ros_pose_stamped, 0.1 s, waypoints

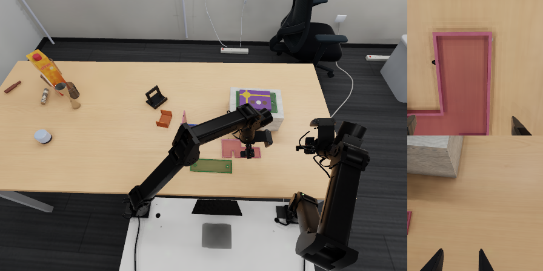R 220 -340 190, 65 5 -76, 6 -100 -1, 25. L 266 -126 47, 0 -14 -99, -100 -1 0, 73. Camera -189 31 905, 51 3 -86, 4 -100 -2
right_pose: {position: {x: 0.2197, y: -0.3401, z: 0.1905}, orientation: {x: -0.937, y: -0.028, z: -0.349, w: 0.015}}
right_gripper: {position: 0.0252}
left_pose: {position: {x: 0.2662, y: -0.1261, z: 0.0471}, orientation: {x: 0.709, y: -0.702, z: 0.050, w: 0.050}}
left_gripper: {position: 0.0729}

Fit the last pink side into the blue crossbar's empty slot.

right_pose: {position: {x: 0.2200, y: -0.3403, z: 0.1904}, orientation: {x: -0.938, y: -0.032, z: -0.346, w: 0.017}}
right_gripper: {position: 0.0257}
left_pose: {position: {x: 0.2687, y: -0.1312, z: 0.0287}, orientation: {x: 0.709, y: -0.702, z: 0.045, w: 0.050}}
left_gripper: {position: 0.0740}
